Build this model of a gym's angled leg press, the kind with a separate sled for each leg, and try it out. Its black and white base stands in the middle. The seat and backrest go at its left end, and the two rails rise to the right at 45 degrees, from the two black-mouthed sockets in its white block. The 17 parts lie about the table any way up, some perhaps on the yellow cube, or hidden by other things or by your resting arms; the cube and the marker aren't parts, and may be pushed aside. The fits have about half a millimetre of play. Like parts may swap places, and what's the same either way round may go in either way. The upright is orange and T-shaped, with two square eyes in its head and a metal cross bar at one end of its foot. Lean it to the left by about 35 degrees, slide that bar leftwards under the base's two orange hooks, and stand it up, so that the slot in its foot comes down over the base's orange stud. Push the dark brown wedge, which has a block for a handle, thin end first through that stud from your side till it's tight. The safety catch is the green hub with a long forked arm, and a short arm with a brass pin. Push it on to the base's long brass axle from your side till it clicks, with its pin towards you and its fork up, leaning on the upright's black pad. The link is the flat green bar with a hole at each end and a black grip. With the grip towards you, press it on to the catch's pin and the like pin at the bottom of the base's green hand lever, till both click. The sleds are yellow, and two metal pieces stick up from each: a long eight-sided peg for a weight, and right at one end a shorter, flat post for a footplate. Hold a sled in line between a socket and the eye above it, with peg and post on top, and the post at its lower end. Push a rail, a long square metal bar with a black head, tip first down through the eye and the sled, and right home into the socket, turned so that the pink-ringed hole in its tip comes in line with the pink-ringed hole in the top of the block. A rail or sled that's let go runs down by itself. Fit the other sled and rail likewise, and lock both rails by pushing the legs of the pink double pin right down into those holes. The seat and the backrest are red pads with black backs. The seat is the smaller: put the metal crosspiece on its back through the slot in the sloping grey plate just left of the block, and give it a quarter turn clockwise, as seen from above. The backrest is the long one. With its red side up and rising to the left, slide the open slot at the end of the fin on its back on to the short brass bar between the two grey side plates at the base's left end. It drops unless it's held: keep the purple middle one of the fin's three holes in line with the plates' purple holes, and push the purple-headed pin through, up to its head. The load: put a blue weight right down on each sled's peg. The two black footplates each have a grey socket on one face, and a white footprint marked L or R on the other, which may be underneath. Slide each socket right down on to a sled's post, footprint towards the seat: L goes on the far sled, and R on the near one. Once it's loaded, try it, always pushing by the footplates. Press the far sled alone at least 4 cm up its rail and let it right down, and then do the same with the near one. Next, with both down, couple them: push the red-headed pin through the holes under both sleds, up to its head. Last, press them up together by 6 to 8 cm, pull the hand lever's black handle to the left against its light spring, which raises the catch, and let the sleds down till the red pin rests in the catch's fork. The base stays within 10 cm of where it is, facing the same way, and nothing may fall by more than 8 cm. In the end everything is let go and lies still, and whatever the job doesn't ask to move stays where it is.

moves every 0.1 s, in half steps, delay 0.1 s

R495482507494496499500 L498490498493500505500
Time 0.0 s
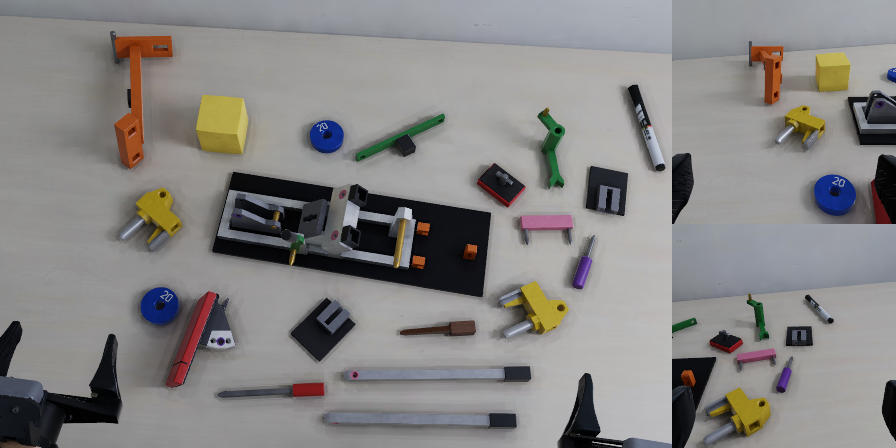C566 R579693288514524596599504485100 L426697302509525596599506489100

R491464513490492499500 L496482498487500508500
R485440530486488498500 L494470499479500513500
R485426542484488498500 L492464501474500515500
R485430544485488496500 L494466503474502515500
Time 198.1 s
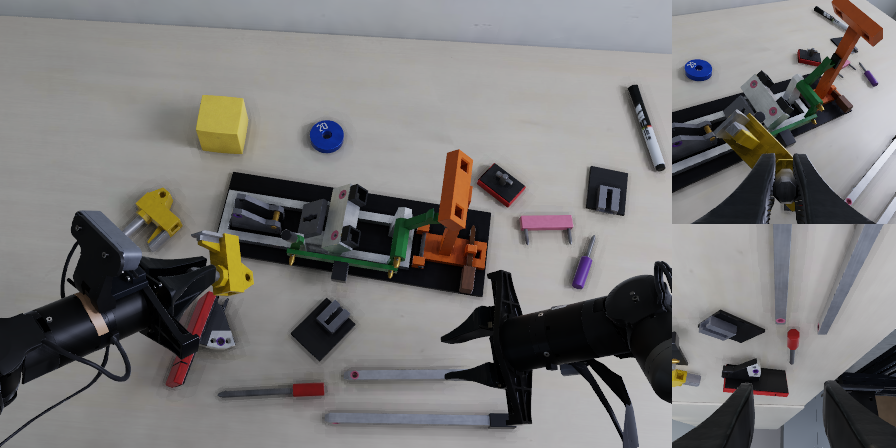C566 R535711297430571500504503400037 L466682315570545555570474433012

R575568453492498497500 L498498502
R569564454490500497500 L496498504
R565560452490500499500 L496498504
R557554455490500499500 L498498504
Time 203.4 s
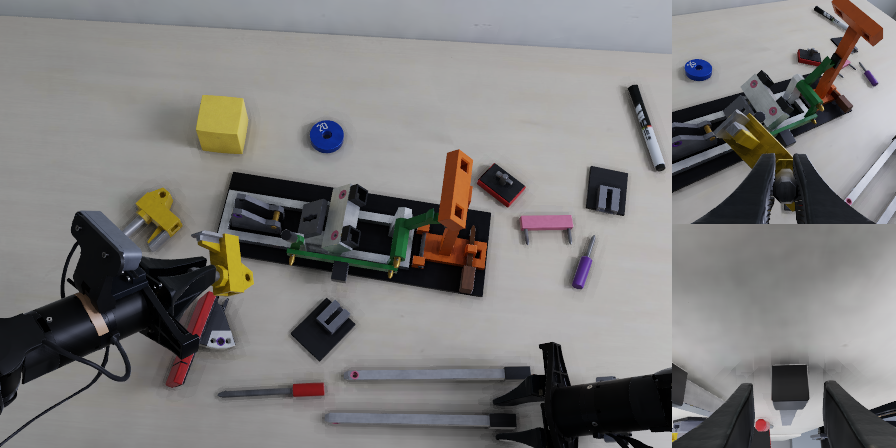C566 R552736284429571500499499400037 L466682315570545555570474433012

R498504502502502502463 L498498502
R498502502502502502463 L498498504
R498502502502500500479 L496498504
R498502502500500500484 L496498504
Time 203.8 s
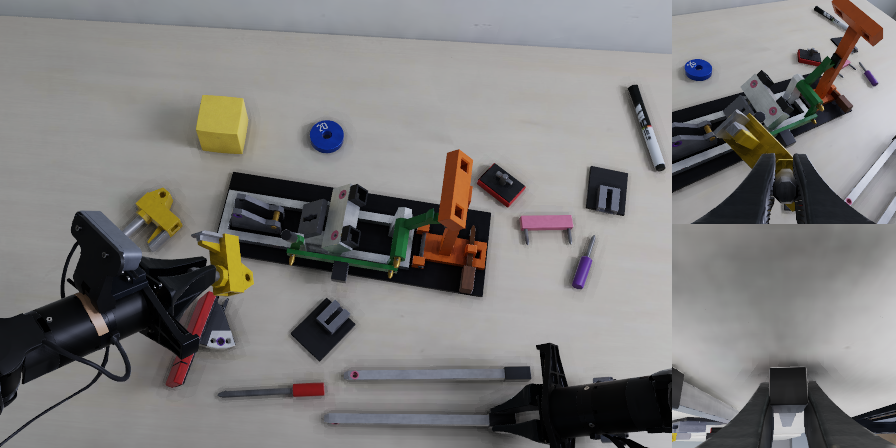C566 R551736284429570501499500400017 L466682315570545555570474433012

R500502504500500500484 L498498504
R500502504500502500484 L498498504
L498498504
L496496502
L496496504
L498498504
L498498504
L496498504
L496498504
L498498502
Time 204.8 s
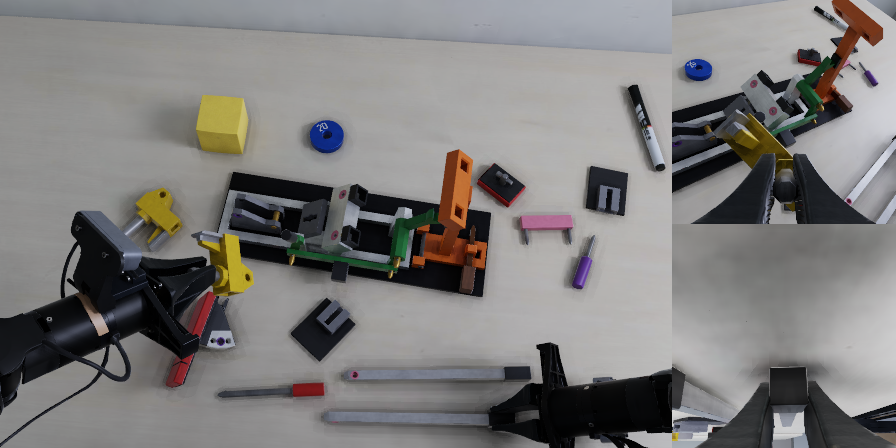C566 R551736285429570501498500400017 L466682315570545555570474433012

L498496502
L498498504
L498498504
L496498504
L496496504
L498496502
L498498502
L496498504
L496498504
L498498504
L498498504
L498498504
L496498504
L496496504
L498496502
L498496502
L498498504
R500480500 L503494510494496497490
R500458502 L510490515487496493490
R501440506512496499490 L519482526475494491490
R499426510524492497490 L526478533469494490490
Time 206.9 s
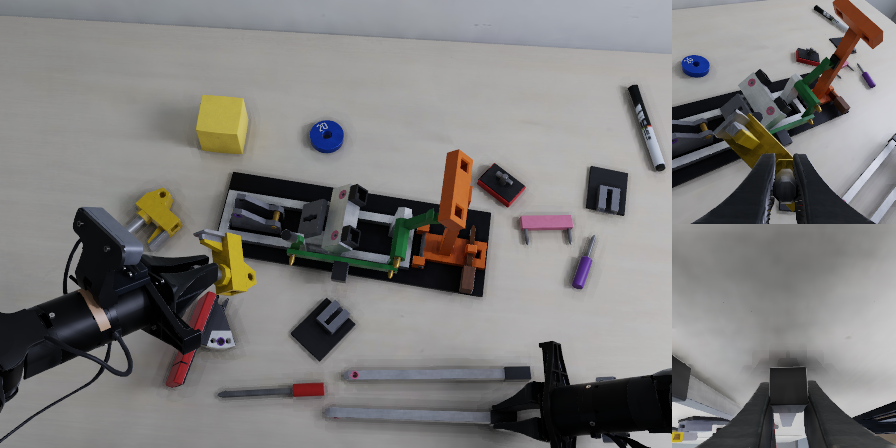C566 R552734285430571502496500400017 L467681316570547554570469435012

R500418516536488496490 L533478538463492490490
R502416518541488493490 L537482540458490489490
R509416525543488489490 L539484540457488491490
R514416535545488487490 L541488539457488491490
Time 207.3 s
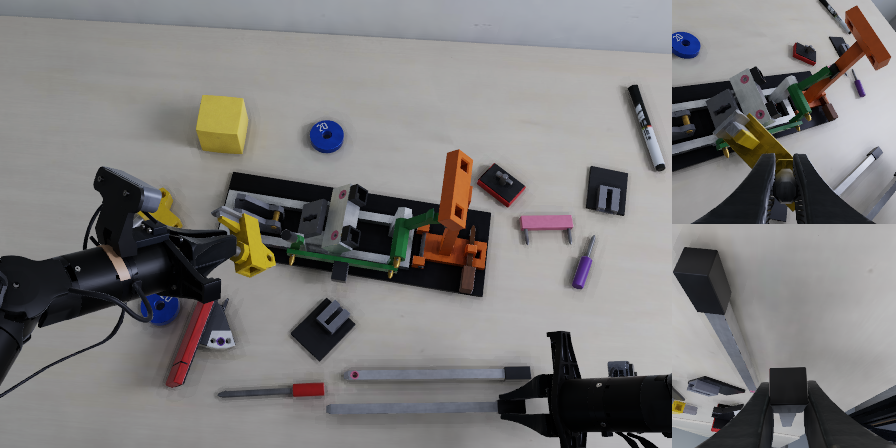C566 R552724287433573512502518402017 L472680323570554546571452448012

R521416544545490485490 L539492540457486495490
R524414550544492483490 L539494538459484497490
R518434536533494488490 L527494527471488497490
R518432534531494486490 L525498527474486499490
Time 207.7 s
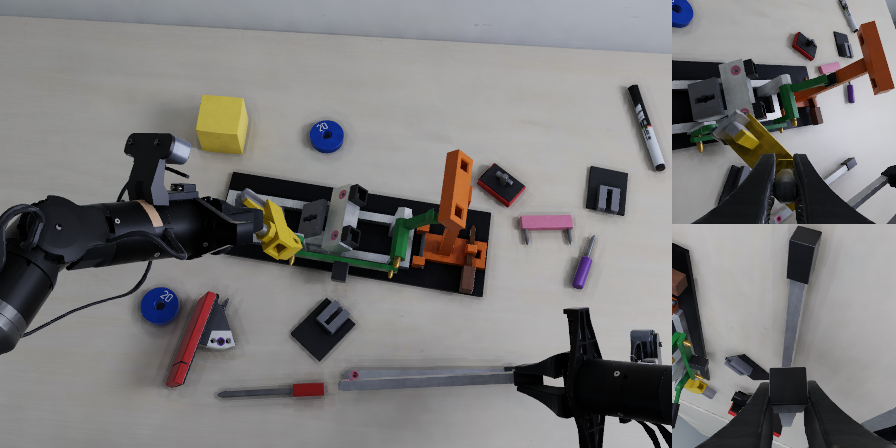C566 R556713294439575527508539408017 L479680329569562537573440467012

R519426538533494486490 L530498531474484499490
R518428536531496486490 L528498529478486499490
R518424536531496486490 L528500529478484501490
R519416538532496484490 L530502531476482501490
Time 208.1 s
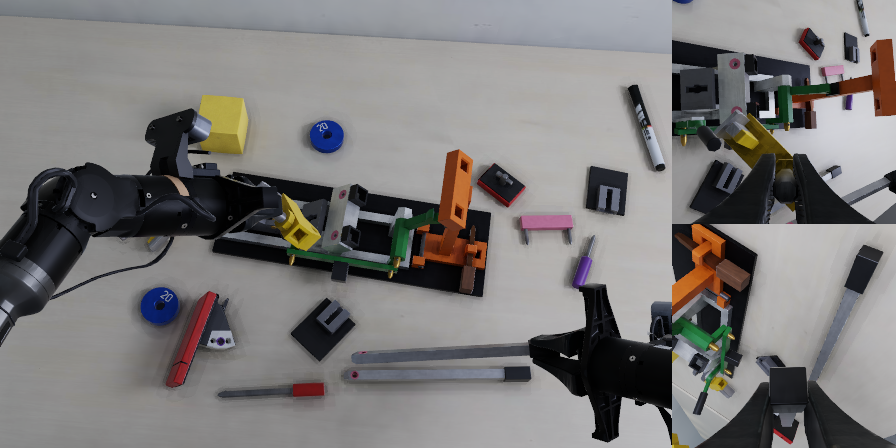C566 R559704300444574537512551415017 L483681333566568532574435483012

R518420534530496484490 L528500529478482501490
R518414532532496484490 L528502531478480503490
R516408530534496484490 L530504533478480503490
R515412526532496484490 L530504531480480502490
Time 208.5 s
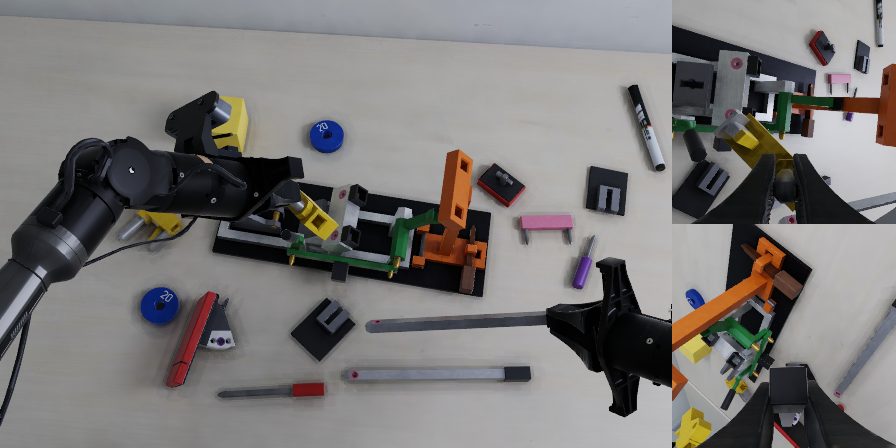C566 R562694307449572547517562424017 L488683338562573529576435500012

R515406524532496482490 L530506531480478502490
R513402525534494482490 L532506532482476502490
R513404523532494482490 L530506531484476502490
R512402519532494482490 L530508533484474502490
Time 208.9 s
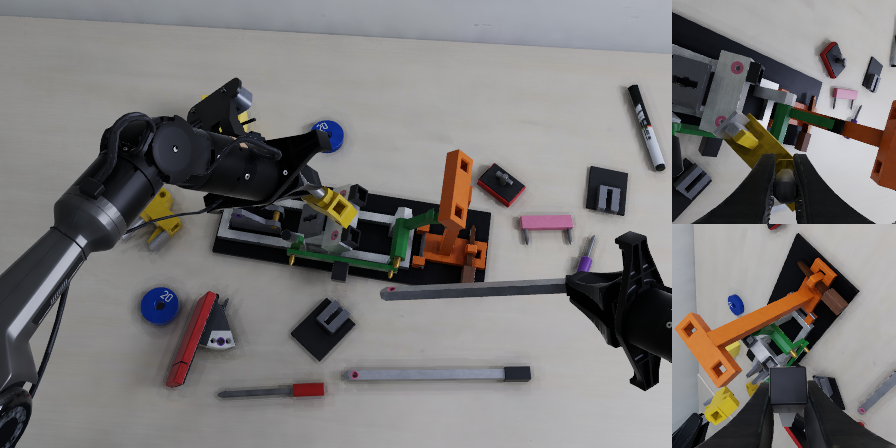C566 R565682312454568558523572434017 L493686343557578526576438517012

R510396517534494480490 L532508532484474504490
R510400515534494480490 L530506531486474504490
R510398515534494478490 L532508530486472504490
R510396515534494478490 L532510530488472501490
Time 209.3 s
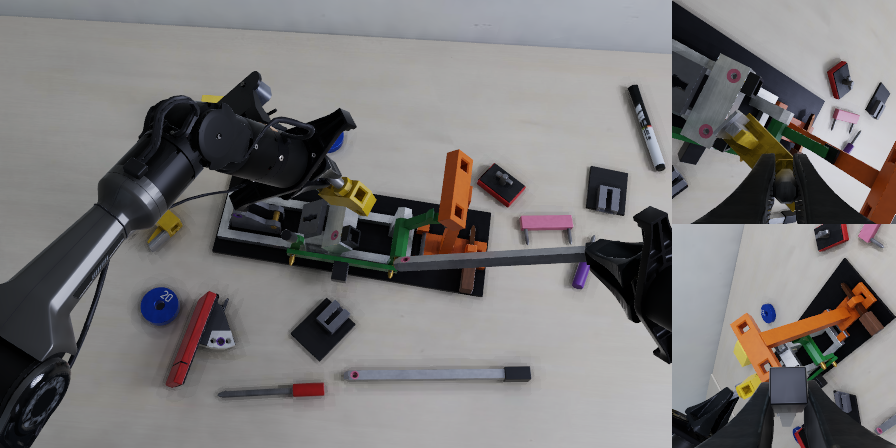C566 R566670316458562566532578446017 L499690347551582526574443535012

R508398513532494478490 L530508529490474501490
R512398517531492476490 L527508527492474501490
R515398520533488474490 L527506527492474501490
R513414521527490477490 L523502521496478500490
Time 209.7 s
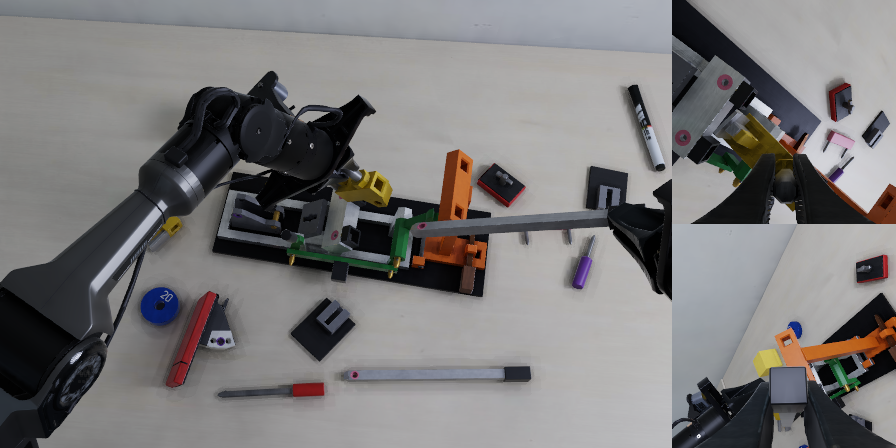C566 R568656320462556573542581460017 L504693351546585526569448550012

R520432536523488475490 L520500520498480500490
R528442551523486473490 L518498518498484500490
R526450549519486476490 L514496516500486500490
R530464553518486478490 L511496511502490500490
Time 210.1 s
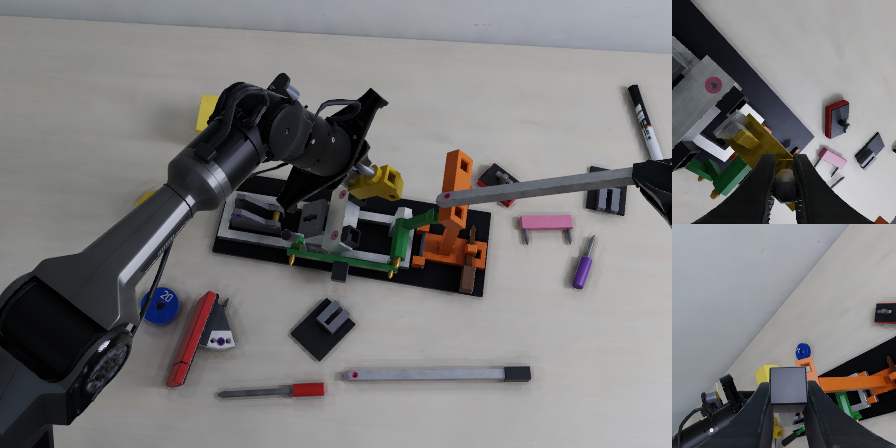C566 R572648327463553577555579472017 L507696354542587527564451559012

R530474551514486480490 L509498509502494500490
R528480549512486482490 L509496509
R523484540510488485490 L509496507
R518482530511490487490 L507496507506498497490
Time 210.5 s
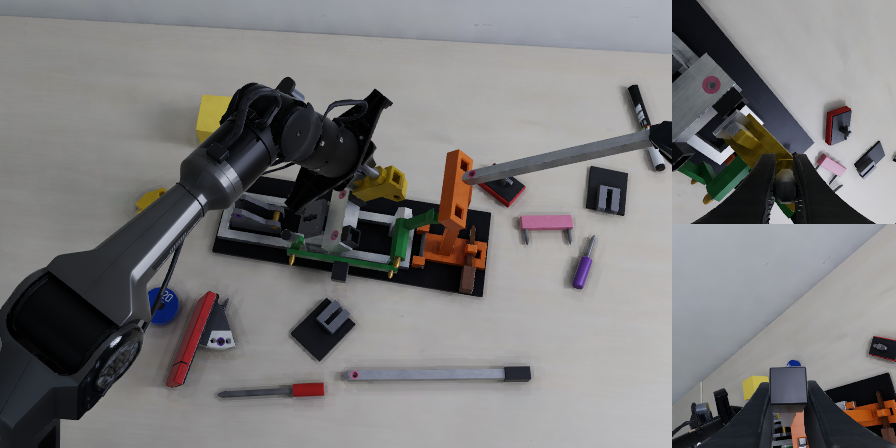C566 R577648337462553576563575479017 L509698354540587527562452562012

R515480524511492489490 L507494507506498497490
R512478519511494491490 L507494507506498497490
R506480513509496493490 L505494507506498499490
R499482510509496493490 L503492506506500499490
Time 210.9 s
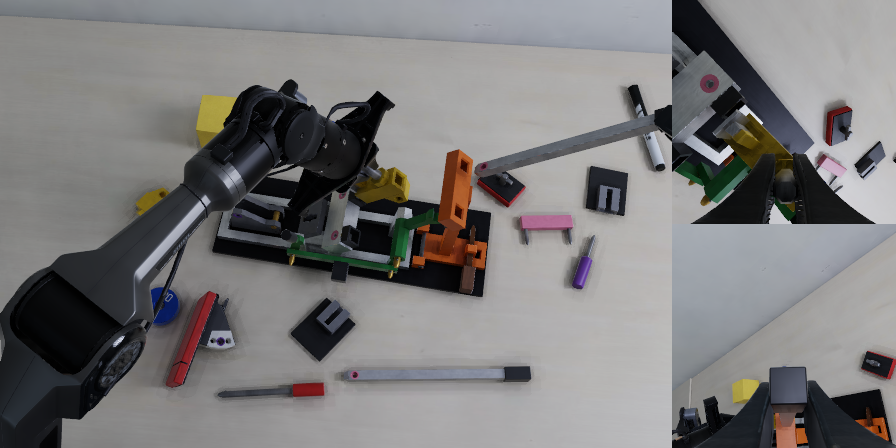C566 R580650341461553575568572483017 L509699354540587527562452562012

R497482506509498495490 L503490508506500499490
R495482505509498495490 L501488508506500497490
R490484503508500497490 L501488508506498497490
R488486501506500497490 L501488508506498497490
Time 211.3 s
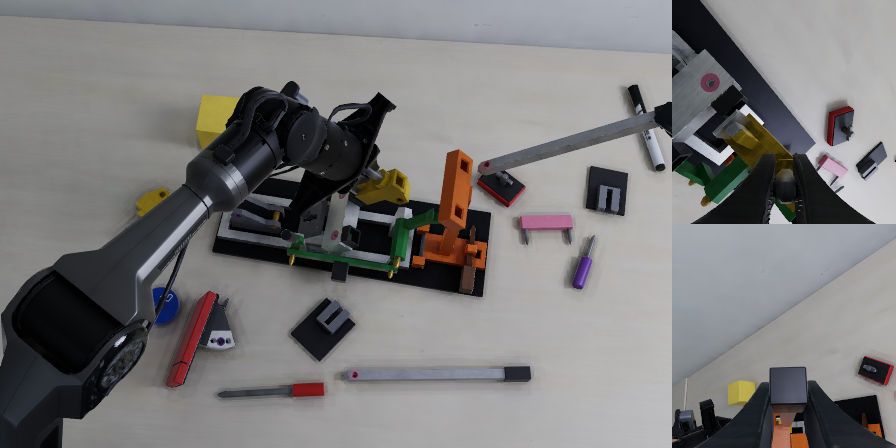C566 R580650343462553575569571485017 L510700354540588527562453563012

R492486499506500499490 L501488508508498497490
R496482498506500499490 L501486508508500499490
R498482496506500497490 L501486508508500499490
R498480496506500497490 L501482508508500497490
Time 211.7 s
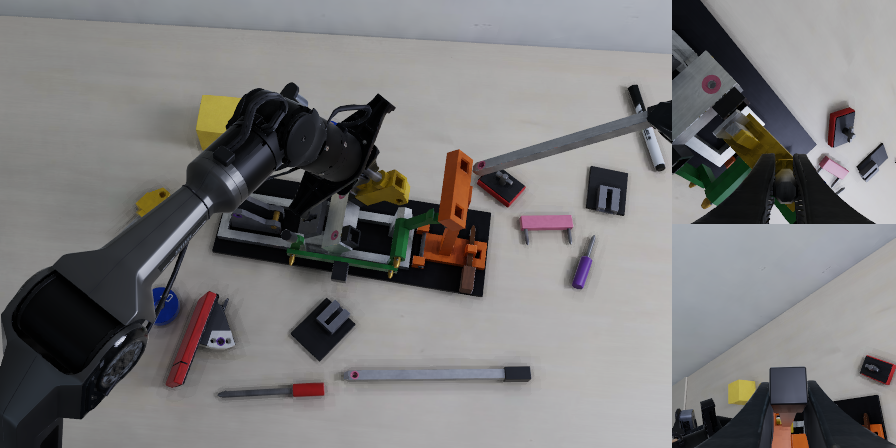C566 R579651343461553575569571485017 L510700354540588527562453563012

R498480496506500497490 L503482508506500497490
R498480496506500497490 L503482508506500497490
R498480496506500497490 L501484508506500497490
R498480496506500497490 L501482508506500497490
R498480498506500499490 L503482508506500497490
R500482498506500499490 L503482506506500497490
R500482498506500497490 L503482506506500497490
R500482498506500497490 L503482508506500497490
R500482496 L503482508506500497490
R500484498 L503482508506500497490
R500484498 L503482506506500497490
R500482498 L503482506506500497490
R500484496 L503484506506500497490
R500484496 L501486506506500497490
R500484496 L501486506506500497490
R500484498 L501484506506500497490
R500484498 L503484506506500497490
R498486498 L503486506506500499490
R500486498 L503484506506500497490
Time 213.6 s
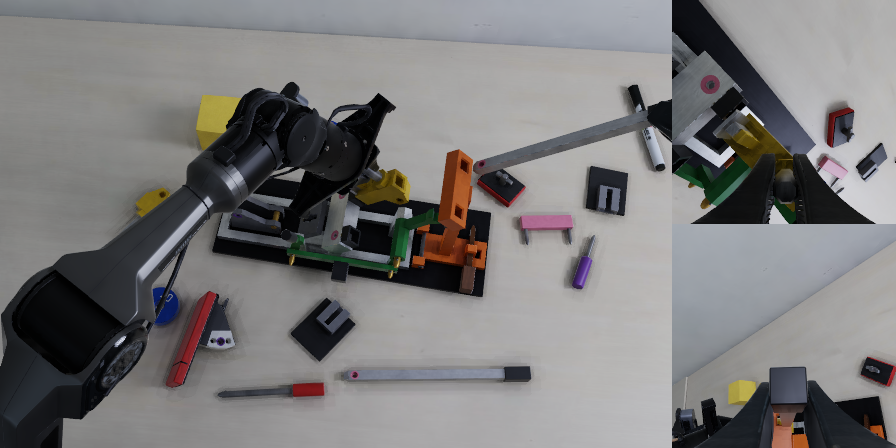C566 R579650343461553576569571486017 L510700354540587527562452562012

R500486498 L501484506506500497490
R500488498 L501486506
R498488498 L501484506506500497490
R500488498 L501484506506500499490
R500488498 L503486506506500497490
R500488498 L501486506506500497490
R498488498 L501484506
R500488498 L501486506506500497490
R500488500 L503486506506500497490
R500488500 L503486506
R500488498 L503484506
R500490498 L501486506
R500490500 L501486506
R500490500 L501486506
R500488498 L503484506
R500488498 L503486506
R500490498 L500486504
R498490498 L500486504
R498488500 L500486504
R500490500 L500486504
R500490498 L500488504
R500490498 L500486504
R500490500 L500486504
R500490500 L500488504
R500490498 L500486504
R500490498 L502486502
R500490500 L500488504
R500490500 L500488504
R500490498 L500486504
R500488498 L500488504
R500490500 L500488504
R500490500 L502488502
R500490498 L502488502
R500490498 L502490502
R500490500 L500490504
R498490500 L500490504
R500490498 L500490502
R500490498 L500490502
R500490498 L500490502
R498490498 L500490502
R500490498 L500490502
R500490498 L500490502
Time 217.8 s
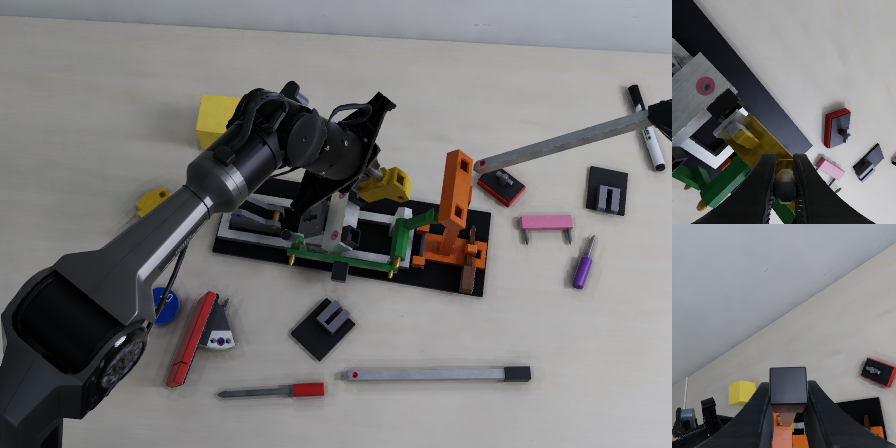C566 R579650343462553576570570486017 L510700355541587528561451562012

R500490500 L498490502
R498490498 L498492500
R498490498 L500496500
R500490500 L500496500
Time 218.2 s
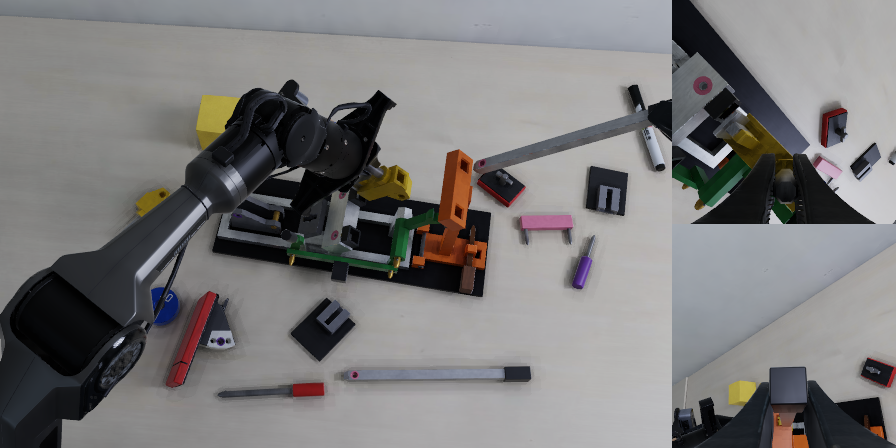C566 R579650343462553576570570486017 L510699355541586529561450562012

R500490500
R500490498
R500490498
R500490500
R500490500
R500490498
R500490498
R500490500
R500490498
R500490498
R500490500
R498490498
R498490498
R500490500
R498492500 L502506500
R494494501 L504510502500500502490
R490496501 L506514501
R488500501 L508518501
